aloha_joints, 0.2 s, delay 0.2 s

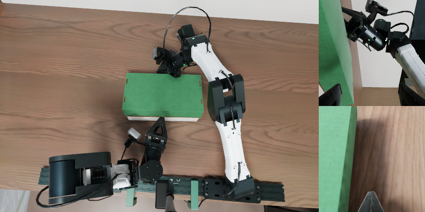R joints 21 150 126 -58 -46 -67, 451 42 37, -15 71 -69, 99 6 -15, 0. L joints -80 94 11 72 -67 -100, 203 21 149, 98 -19 -7, 7 -2 100, 58. Camera 10 23 925, 31 1 -95, 6 -100 1
[-1.398, 1.636, 0.186, 1.254, -1.176, -1.745, 0.63, 0.364, 2.617, 2.200, -1.014, -0.802, -1.165, 0.00]

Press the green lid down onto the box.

[-1.398, 1.636, 0.186, 1.254, -1.176, -1.745, 0.63, 0.371, 2.508, 2.020, -0.936, -0.787, -1.147, 0.00]
